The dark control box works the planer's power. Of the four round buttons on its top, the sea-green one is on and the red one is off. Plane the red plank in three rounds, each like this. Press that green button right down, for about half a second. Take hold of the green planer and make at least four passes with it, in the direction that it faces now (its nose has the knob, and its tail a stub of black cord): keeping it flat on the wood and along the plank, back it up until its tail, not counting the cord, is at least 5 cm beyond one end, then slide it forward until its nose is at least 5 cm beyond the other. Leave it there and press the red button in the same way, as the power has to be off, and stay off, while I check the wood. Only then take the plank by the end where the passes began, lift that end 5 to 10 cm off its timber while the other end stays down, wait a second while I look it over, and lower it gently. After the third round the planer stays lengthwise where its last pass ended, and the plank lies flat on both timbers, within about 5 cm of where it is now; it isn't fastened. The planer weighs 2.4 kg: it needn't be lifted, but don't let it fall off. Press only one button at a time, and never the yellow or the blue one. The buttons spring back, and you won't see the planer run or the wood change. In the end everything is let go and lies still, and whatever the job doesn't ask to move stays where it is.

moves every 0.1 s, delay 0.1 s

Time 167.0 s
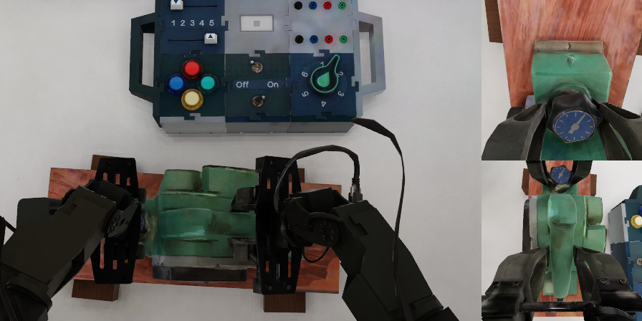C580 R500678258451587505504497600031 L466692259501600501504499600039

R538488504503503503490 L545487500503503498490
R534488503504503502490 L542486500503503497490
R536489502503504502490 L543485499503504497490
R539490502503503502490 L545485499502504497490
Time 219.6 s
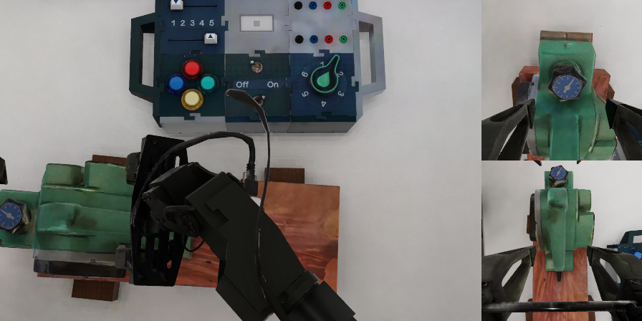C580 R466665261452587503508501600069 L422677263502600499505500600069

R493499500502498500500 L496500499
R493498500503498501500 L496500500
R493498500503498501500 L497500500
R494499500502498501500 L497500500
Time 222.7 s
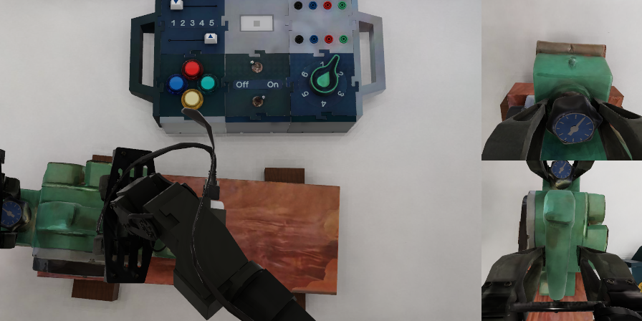C580 R456681261452588504506499600040 L421692262501600500505500600039

R494499498 L497503501
R494499498 L497503501
R494500498 L497503501
R494499498 L497503501
R494499498 L497503501
R494498498 L497504501
R494499498 L497504500
R494499498 L497503501
R494499498 L497503501
R494500498 L497503500
R494500498 L497503501
R494499498 L497503501
R494500498 L497503501
R494499498 L497503501
R492485502503500504490 L499494505502500500490
R491471507505501507490 L501484508505500500490
R501473506505501506490 L511485507504501500490
R511476505504501505490 L521487505504501499490
R524476504504502505463 L533487504504501499490
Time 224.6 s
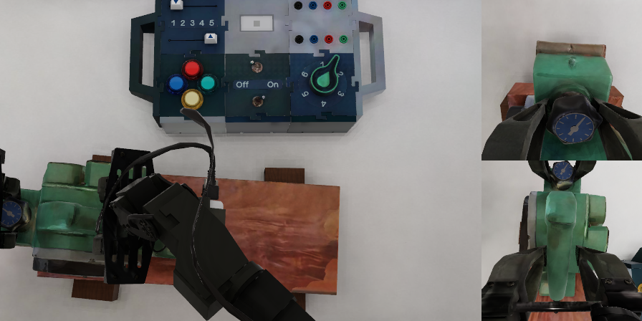C580 R456680260451587503504498600031 L422692262501600500506500600039

R534479506504503504469 L542488503504501499490
R539480506504502504469 L547488501504500498490
R540480506505502504469 L548488500504500498490
R531480506505502504490 L540488501504500498490
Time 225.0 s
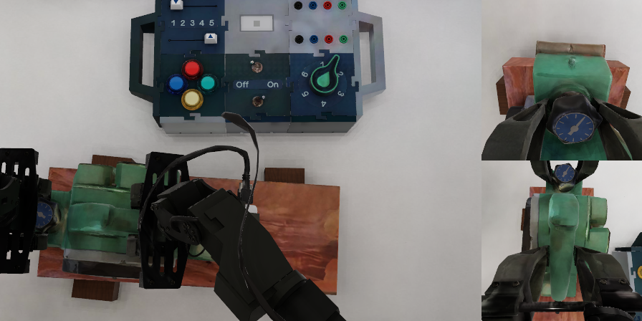C580 R469680259451587504505499600031 L435692262501600501506499600039

R532481506505502504490 L540488501503501498490
R534480506505502505490 L543488501503501498490
R530481507505502504490 L540488502503501498490
R533481507505502504490 L542489502503501498490
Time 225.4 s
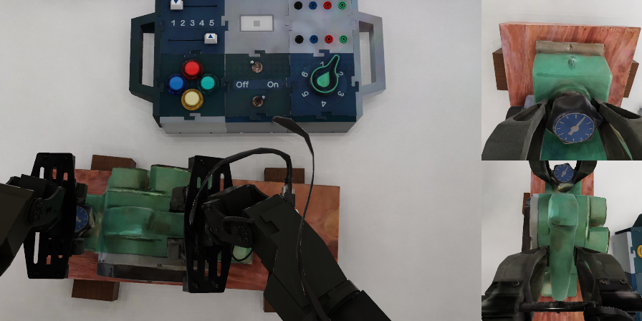C580 R480679258451587504505499600031 L447691261501600502505498600039

R535483505505502504490 L545491501502501498490
R531484506505501503490 L541492501
R532484506505501503490 L542492501
R535485504505501503490 L545492500
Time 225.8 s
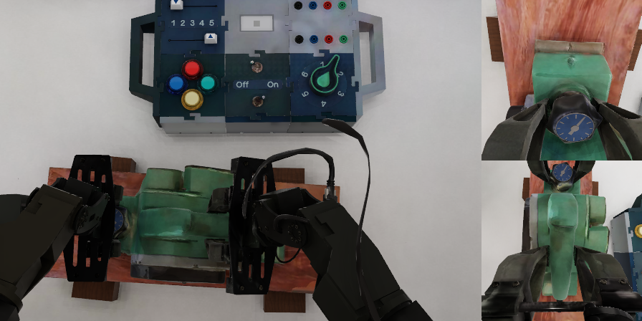C580 R492679258450587504506499600032 L458691260502600502505498600039

R531485505505501503490 L541492500
R533487504505501502490 L542491500502501498490
R534487504505501502490 L544491500
R531488504505501502490 L541491500
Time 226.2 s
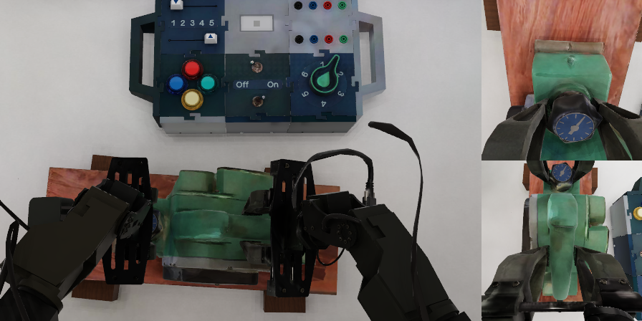C580 R504679257450587505506498600032 L470691259501600502505498600039

R533489504505501502490 L543490500502501498490
R536491502504501502490 L545490499502501498490
R532491503504501501490 L541490499502501498490
R532492502504501501490 L541490499502501497490
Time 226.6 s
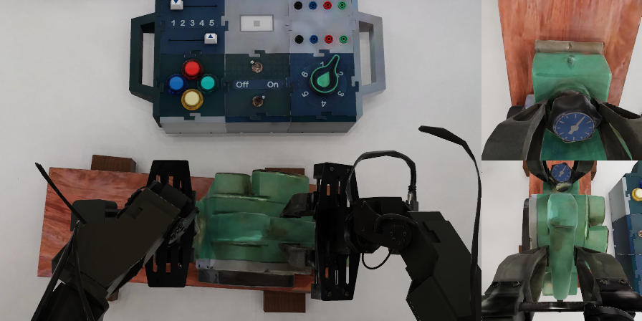C580 R516679256450587505506498600032 L482691258501600502505498600039

R533492502504501501490 L542490499502501497490
R533493502504500501490 L542489498502501497490
R529493502504500501490 L538489498
R504491502504500502490 L512490504501500499490
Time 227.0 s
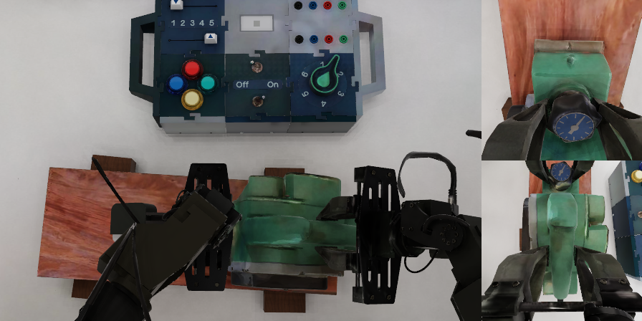C580 R527680255450587505506498600031 L493691257502600501506498600039

R482490503504499502490 L487492508501499501490
R476489503504498502490 L481492509
R466489504504498503490 L472492508
R459487507504498503490 L464491509502497500490
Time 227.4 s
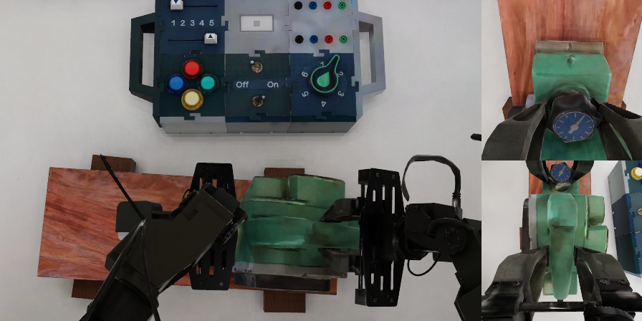C580 R524680255451587506508498600032 L490691257500600500507500600039

R451486509504497503490 L456490511503497499490
R448485510505497503490 L453489512503497499490
R457485510505498503490 L462489511504498499490
R458483510506498504490 L462489512504497499490
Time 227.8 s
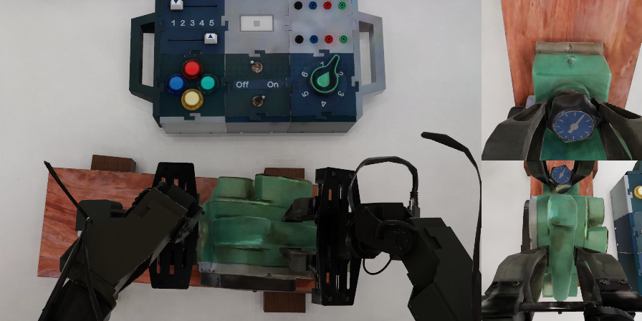C580 R510680255450586505507498600032 L477692257500600499507501600039

R455483510505498504490 L461489512504497499490
R459482510505499504490 L464489512504497499490
R456481510506498504490 L462490512504497499490
R453481510506498504490 L458490511504498499490
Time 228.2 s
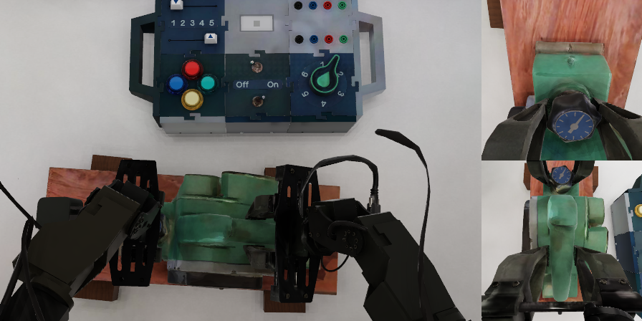C580 R499679256450586505507498600032 L466692258500600499507501600039

R457480509505498504490 L463490511504497499490
R455480508505498504490 L461490511504497499490
R453480508505498504490 L459491511504497499490
R457480507505498504490 L463490511504498500490
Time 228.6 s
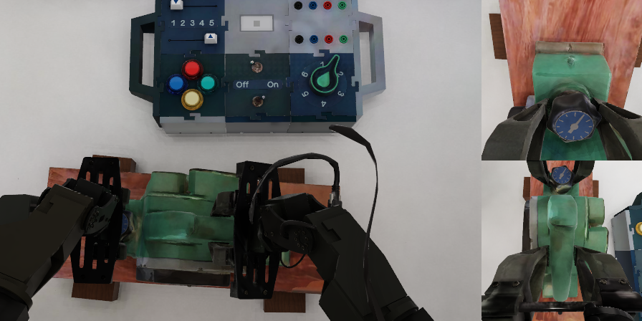C580 R487679257450586505507499600032 L454692259501600500507500600039

R455479507505498505490 L461490510504497500490
R453479507505498504490 L458490511504497500490
R456479506505498505490 L462490510504497500490
R454478505505498505490 L461490510504497500490
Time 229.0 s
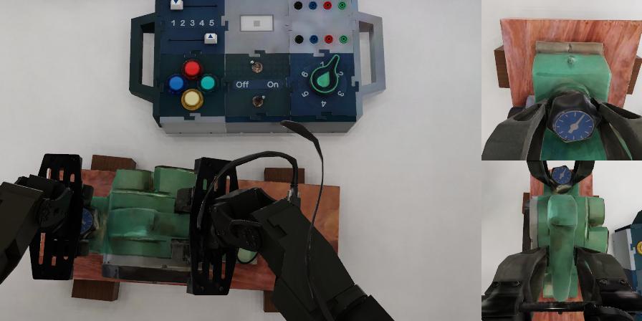C580 R476679258450586505507499600032 L442692260500600500507500600039

R452478505505498504490 L458490510504497500490
R456478504505498505490 L462490509504497500490
R456477503505497505490 L462489509504497500490
R456478503505497505490 L461489509505497500490
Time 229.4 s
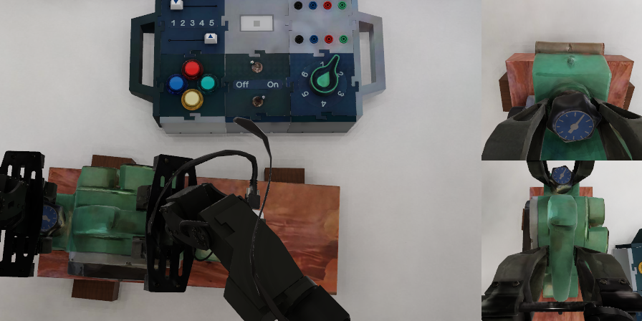C580 R465679259450586504507499600031 L431692261501600500507500600039

R463477502505498505490 L469489508505497501490
R467477501505498505490 L473489508504497501490
R468477502504498505490 L474489508504497501490
R472477501505498505490 L478489508504497501490
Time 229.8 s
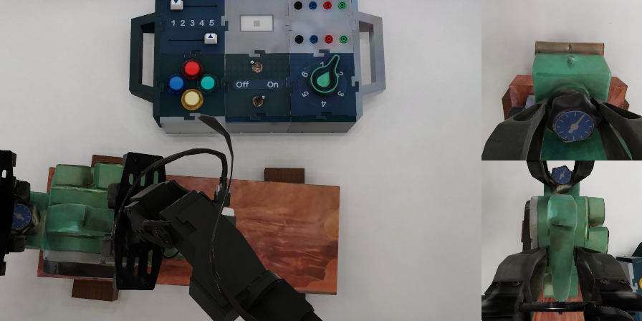C580 R456679259450586504507499600032 L423692261501600501507499600039

R483483501504498503490 L487492506503498500490
R491489500503498502490 L494495505
R493491500503498502490 L496497504502498500490
R495494500502498501490 L497498503501498500490
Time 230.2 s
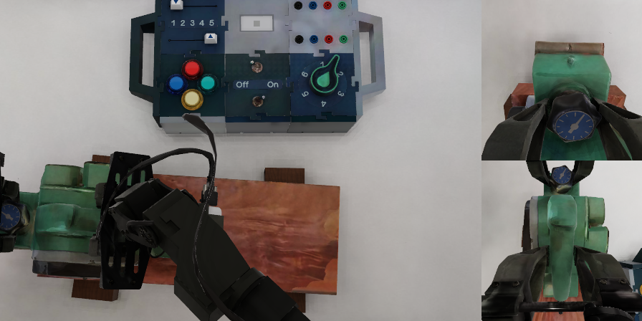C580 R454679259450587504507499600031 L421692261501600501506499600039

R495496500 L497499503
R496498500502498500490 L498500502500499500490
R497500500 L498500502
R499502501501498499490 L498501502
R500503501 L499502501
R500505500 L500503501499499500490
R500505500 L499502501
R500505500 L499502501
R500505500 L499502501
R500505500 L500502501
R500506500 L500502501
R500505500 L499502501
R500505500 L499502501
R500505500 L500502501
R500505500
R500505500 L500502501
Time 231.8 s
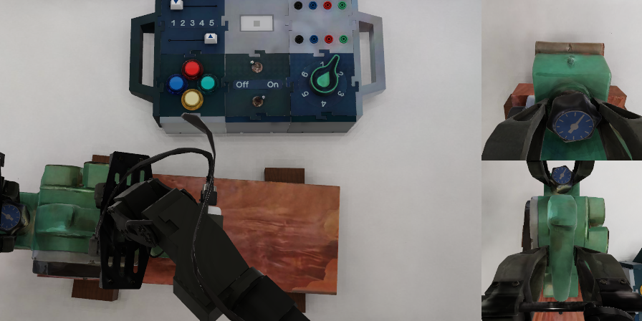C580 R454679259450587504506499600031 L421692261501600500506500600039

R500505500
R500505500 L500502501
R500504500 L500502500
R500504500 L500502501
R497489504502500501490 L501493504502499499490
R494474508504500504490 L502484508505500499490
R503475507504501504490 L512485507505500499490
R514477508504501504490 L521486506505500499490
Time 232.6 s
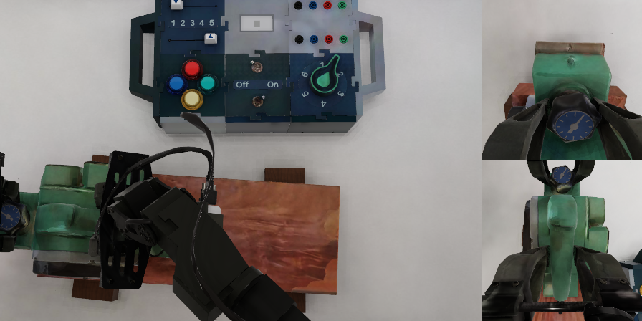C580 R454679260450587504506499600031 L421692261501600500506500600039

R526478506504501503490 L534486504505500499490
R535478504504502503490 L543487503504501498490
R539479503504502504490 L547487502504502498490
R539478502504502504490 L549487501504502498490
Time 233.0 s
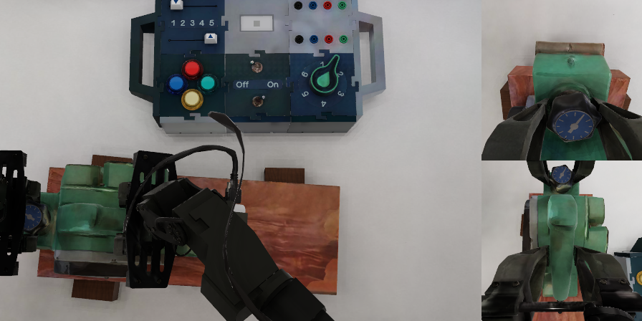C580 R465679260451587505505498600032 L432692261501600500505500600039

R531479502504502504490 L540487502504501498490
R531479503503502504490 L540487502504501498490
R534480503504502504490 L543487502504502498490
R530480504504503504490 L539488503504502498490
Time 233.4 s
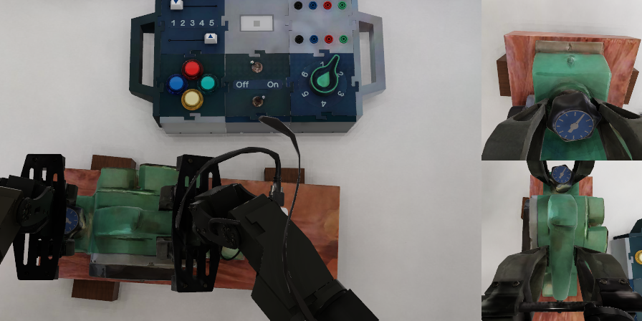C580 R477679259450587505505497600031 L444691260501600501505499600039

R532481503503503504490 L541489503504502498490
R534482502503502504490 L544489502503502498490
R530481503503503503490 L540489501503502498490
R531481502504503503490 L542489501503502498490
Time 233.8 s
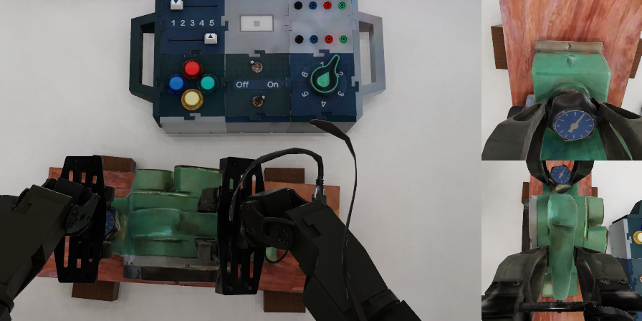C580 R489679258450587505505497600032 L456691259501600501505499600039

R534482502504502503490 L544489500503502498490
R530482503504502503490 L540489501503502498490
R531484502503502503490 L541488501503502497490
R534485502503502503490 L543487500502502497490
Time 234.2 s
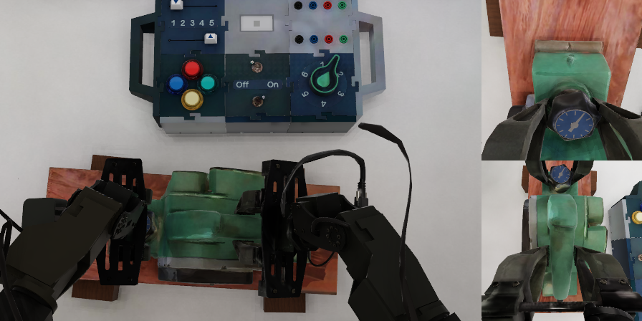C580 R501679257450587506506497600032 L467691259501600501505499600039

R530486502503502503490 L540487500503502498490
R533487502503502502490 L542487500503502497490
R535488501503502502490 L544487499503502497490
R531488501503502502490 L541486499503502497490
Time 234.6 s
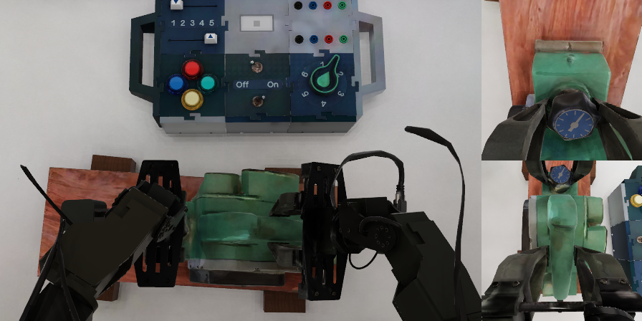C580 R513679257450587506506496600031 L479691258501600501505499600039

R532489501503502501490 L541486499503502497490
R533489501503502501490 L543485499503502497490
R533491501 L541486499502502497490
R530491501 L538486499502502497490
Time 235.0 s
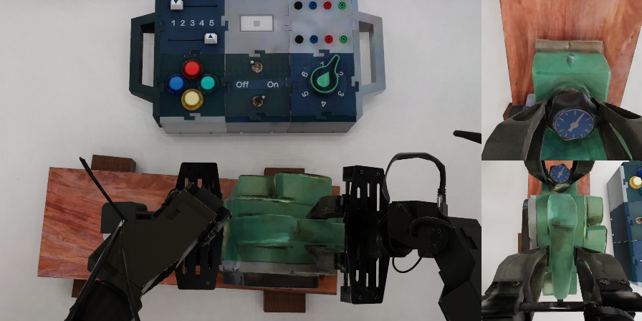C580 R524679256451587506506496600032 L491691257501600500505499600039

R504489501502501502490 L511486504502501498490
R481487501502499503490 L487488508502500500490
R476487501502499503490 L481488509
R465486502502499503490 L471489508
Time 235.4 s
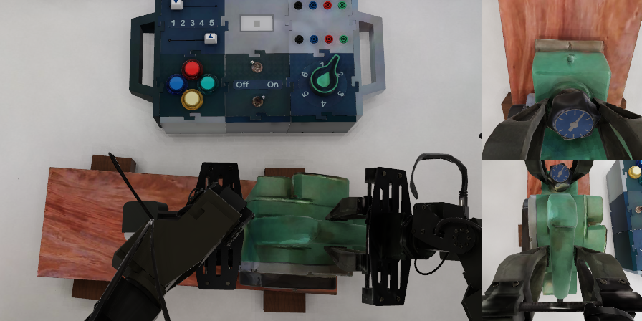C580 R526679255451587507508497600031 L493692257500600499506501600039

R457485505503499504490 L463487509503499499490
R449484506503499504490 L454486511504498499490
R447483508504499504490 L452486511504498499490
R455482508504499504490 L461487510504498499490
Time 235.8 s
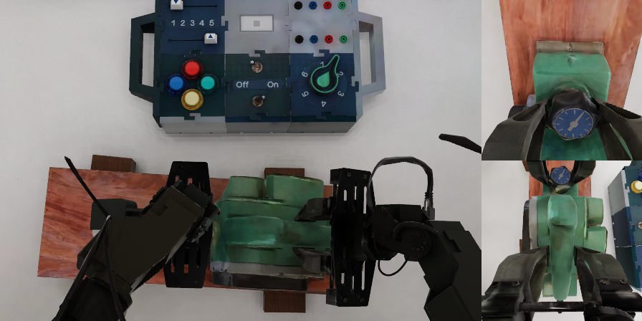C580 R514679255450587507508497600032 L480692257500600499507501600039

R456481508504499504490 L462487510504498499490
R453480508504499504490 L459487510504498498490
R457480507504499504490 L463487510504499498490
R454479507504499504490 L460488509504499499490
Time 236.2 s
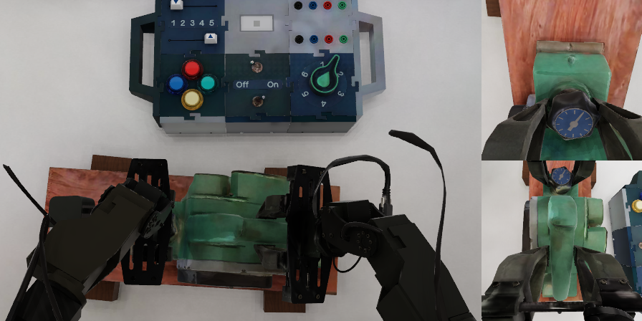C580 R502679256450586507507497600032 L469692258500600499507501600039

R452479508504499504490 L458488509505498499490
R456479507504499505490 L462488509504498499490
R454478506504499505490 L461489509504499500490
R452478506503500505490 L459489509504499500490
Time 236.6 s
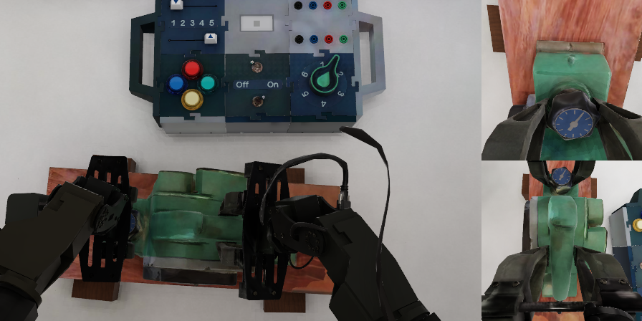C580 R491679257450586506507497600031 L458692259501600499506501600039

R456479504503500505490 L462488509504499500490
R454477503503499505490 L460488508504498500490
R451477504503499504490 L458488508505498500490
R455478503503499505490 L461489508505498500490
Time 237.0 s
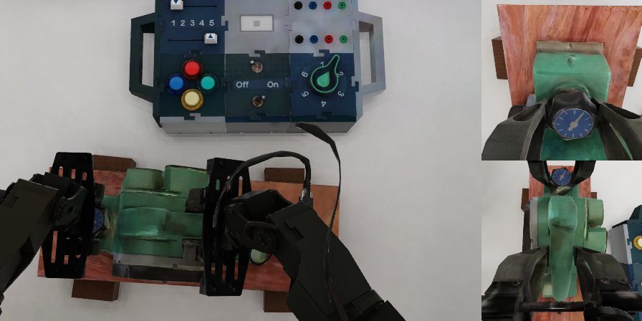C580 R479679258450586506507497600032 L446692261500600500507500600039

R454477502503499505490 L460488508505498500490
R451477502503499505490 L457488508505499500490
R455477501503499505490 L461489507504499500490
R454477500503499505490 L461489506504499501490
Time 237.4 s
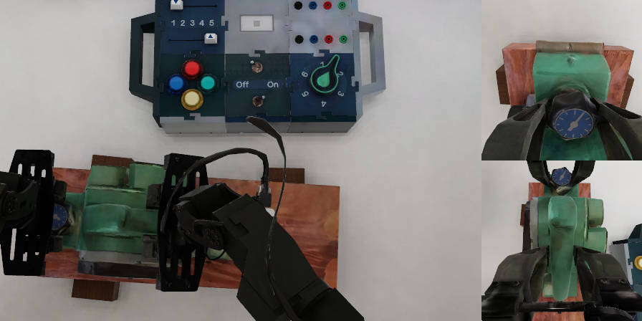C580 R467679259449586506507497600032 L434692262501600500507500600040

R455476500503499505490 L461488507504499501490
R463476499503499505490 L469488506504498501490
R467476499503499505490 L473488505504498501490
R468477499503499504490 L475488507505499500490
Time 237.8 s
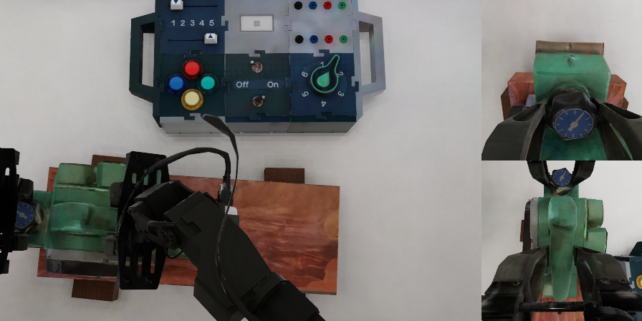C580 R458678260450586505507497600032 L425691262500600500506500600039

R473477498503499505490 L479488507505499500490
R483482497502499504490 L487491504503499500490
R491488498501499502490 L495493503
R494491498501499501490 L497495502502499500490
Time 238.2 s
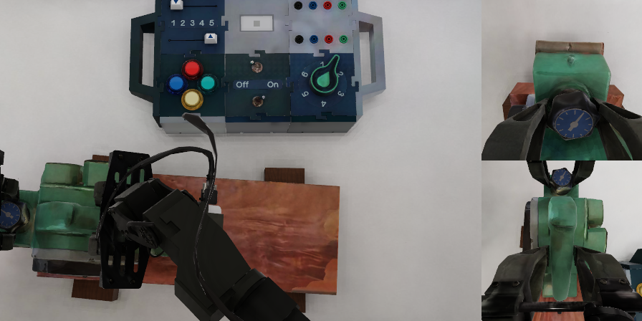C580 R454678260450586505506498600032 L421691262501600500506500600039

R495493498501500501490 L497497501
R496495498500500501490 L498497501501500500490
R496497497500499500490 L498499500
R497499497 L498499500
R498501497499500499490 L499500499
R499503497 L500501499500500500490
R500504497499500498490 L500502498
R499504497 L500502498
R499504497 L500502498
R500504497 L500501498
R499504497 L500502498
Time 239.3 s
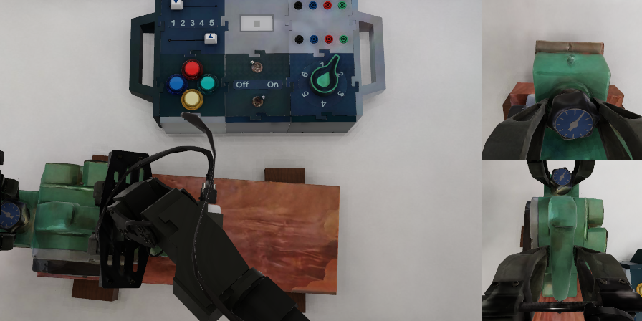C580 R454678260450587505506498600032 L421691262501600500506499600039

R499505496 L500502498
R500504497 L500501498
R499504497
R499504497 L500502498
R499504497 L500502498
R500504497 L500502498
R499504497 L500502498
R499504497 L500502498
R499503497 L500501498
R496489502501500502490 L501493502502500500490
R493473506503501505490 L502485506504501499490
R504476506503501504490 L512485506504501499490
R514478506503501504490 L521486504504501499490
R526478505503502504490 L534486503504501499490
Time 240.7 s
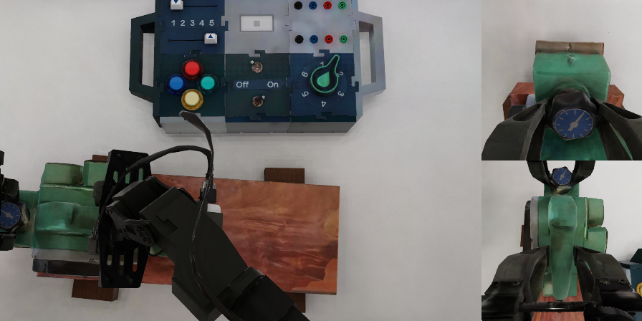C580 R455678260450587505506498600032 L422691262501600500506500600040

R535478503503502504490 L544487502504501498490
R539478502504502504490 L548487501504502498490
R540479501504502504490 L549487500504502498490
R531479502504502504490 L540486501504502498490
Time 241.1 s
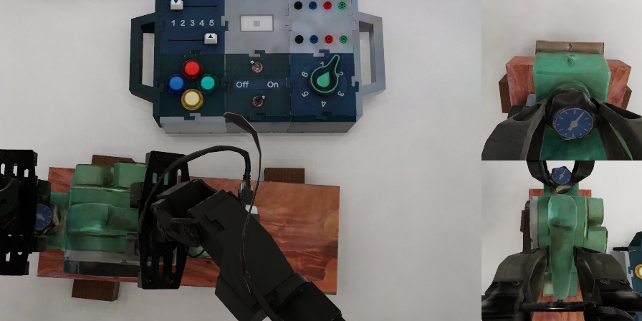C580 R469678259451587505506498600031 L436691261501600500505500600040

R531479502503502504490 L541487501504502498490
R534479503504502504490 L544487501504502498490
R530479503504502504490 L540487502504502498490
R532480503504502504490 L542488502504502498490
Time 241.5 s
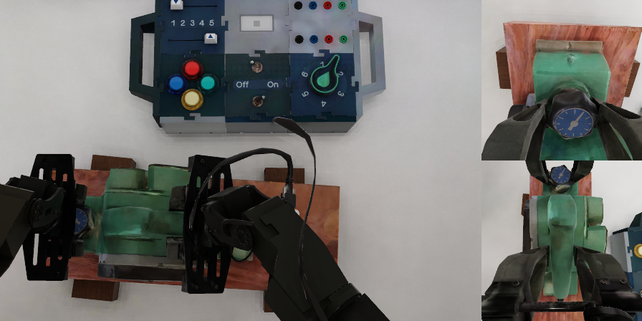C580 R480678259451587505506497600031 L447691260501600501505499600040

R534480502504502504490 L545489501503502498490
R529481503504502504490 L541489501503502498490
R531481503504502504490 L543488501503503498490
R534482502504502504490 L544488500503503498490
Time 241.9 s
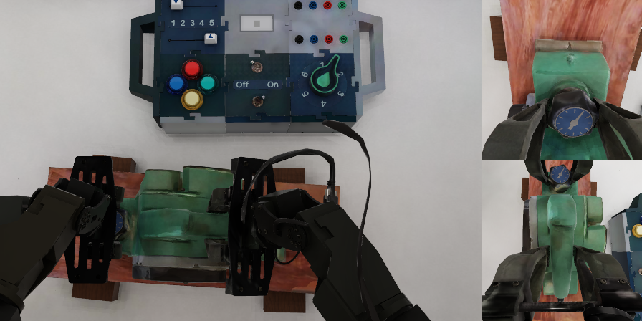C580 R492678258451587506506497600031 L458691259501600501505499600040

R530482502504502504490 L541488501503502498490
R532484502504502503490 L543488500503503497490
R534485502504502503490 L545488500503503497490
R530485501503501503490 L541488499503502497490
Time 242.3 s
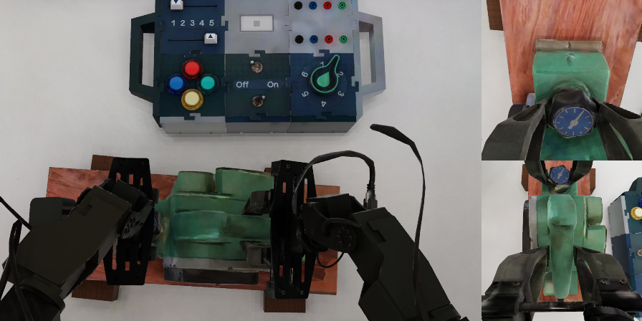C580 R504678257450587506507497600031 L470691258501600501505499600040

R533486501503501502490 L542487499503502497490
R535487501503502502490 L545486499503502497490
R531487501504502502490 L541486499503503497490
R532488501503502502490 L541486499503503497490
